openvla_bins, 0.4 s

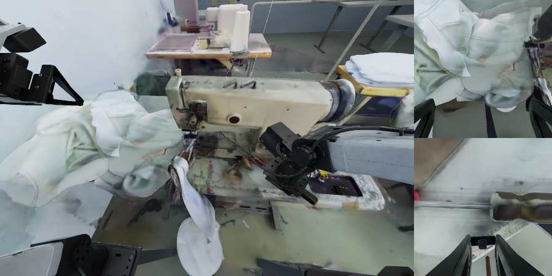R 232 150 443, 15 54 83, 71 52 -47, 27. L -322 -81 282, 9 16 98, 99 4 -10, 98. Camera 476, -5 -63 -78

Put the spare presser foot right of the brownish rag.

128 133 134 128 128 129 60 128 128 128 128 128 128 255
